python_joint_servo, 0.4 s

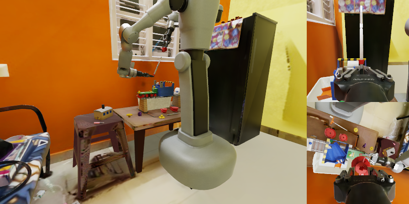R joints 31 53 -62 116 -1 26 -66, 358 14 619, 2 37 -93, -25 90 35, 36. L joints 41 -41 36 -57 -55 -39 75, 357 138 352, -7 -98 -18, -100 7 1, 10. Camera -814 885 450, 81 -53 -25, -54 -84 1
right.servo_j([0.540, 0.917, -1.079, 2.029, -0.025, 0.459, -1.156])
right.gripper.move(0.036)
left.servo_j([0.710, -0.717, 0.625, -0.992, -0.961, -0.687, 1.313])
left.gripper.move(0.010)

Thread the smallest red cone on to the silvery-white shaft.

right.servo_j([0.549, 0.922, -1.106, 2.028, -0.037, 0.453, -1.133])
right.gripper.move(0.000)
left.servo_j([0.707, -0.732, 0.619, -0.983, -0.982, -0.688, 1.332])
left.gripper.move(0.000)
